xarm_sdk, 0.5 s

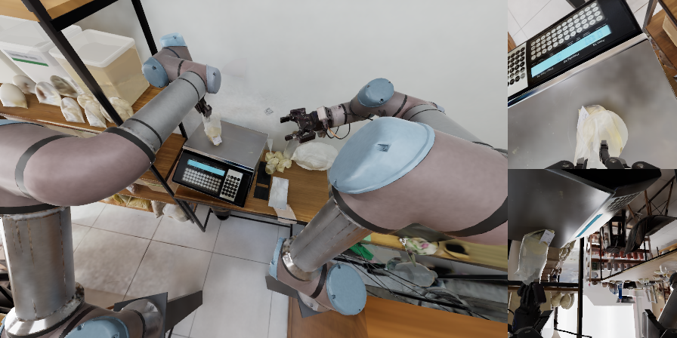R 521 -250 417, 6 95 -31, -100 7 1, 87. L 716 32 310, -15 -24 -96, 80 54 -26, 2. Camera 78 -14 884, 51 -17 -84, -18 -98 9
right.set_servo_cartesian([520.6, -249.5, 417.0, 178.4, 72.0, -95.5])
right.set_gripper_position(845)
left.set_servo_cartesian([715.5, 31.9, 310.0, -164.8, 6.2, 125.6])
left.set_gripper_position(24)

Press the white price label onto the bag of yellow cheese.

right.set_servo_cartesian([520.6, -249.5, 417.1, 178.4, 72.0, -95.4])
right.set_gripper_position(850)
left.set_servo_cartesian([716.2, 31.7, 308.2, -164.7, 6.3, 125.6])
left.set_gripper_position(414)
